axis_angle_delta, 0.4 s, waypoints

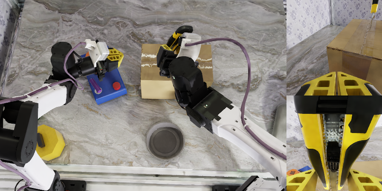R 389 -55 263, 92 21 -33, 10 -94 -32, 35. L 413 103 171, 41 -90 -14, -91 -42 0, 0. Camera -3 -5 935, 35 3 -94, 4 -100 -2

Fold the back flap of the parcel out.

right position: 0.4 4.8 0.5; rotation: 0.41 -0.25 -0.88 3.8; gripper: 0.0
left position: 0.0 0.0 0.0; rotation: 0.28 -0.95 -0.12 0.2
